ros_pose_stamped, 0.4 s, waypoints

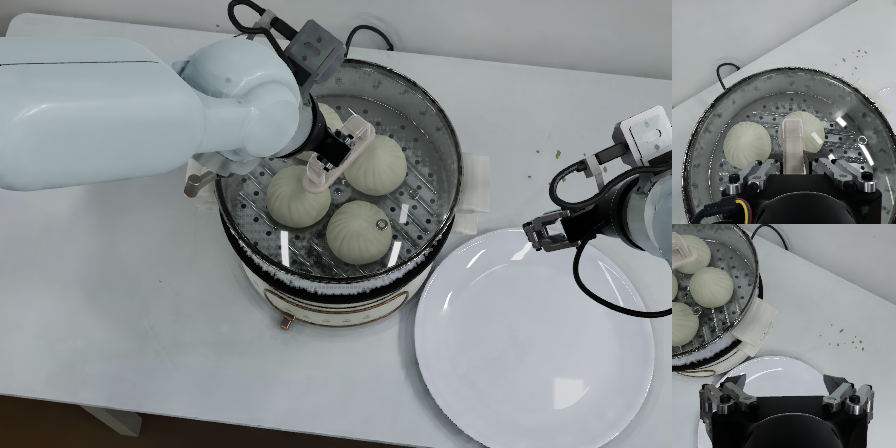R 511 -240 265, 36 21 -91, 50 -86 0, 89. L 567 10 267, 35 -24 -90, -57 -82 0, 25. Camera 112 -37 1138, 38 4 -92, 11 -99 0
right_pose: {position: {x: 0.5106, y: -0.2404, z: 0.2649}, orientation: {x: -0.943, y: -0.254, z: -0.208, w: 0.056}}
right_gripper: {position: 0.0894}
left_pose: {position: {x: 0.5669, y: 0.0104, z: 0.2670}, orientation: {x: 0.931, y: -0.292, z: 0.209, w: 0.064}}
left_gripper: {position: 0.0246}

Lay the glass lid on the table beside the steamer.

right_pose: {position: {x: 0.5105, y: -0.2406, z: 0.2646}, orientation: {x: -0.942, y: -0.254, z: -0.209, w: 0.058}}
right_gripper: {position: 0.0898}
left_pose: {position: {x: 0.5647, y: 0.0122, z: 0.2650}, orientation: {x: 0.932, y: -0.292, z: 0.206, w: 0.062}}
left_gripper: {position: 0.0561}
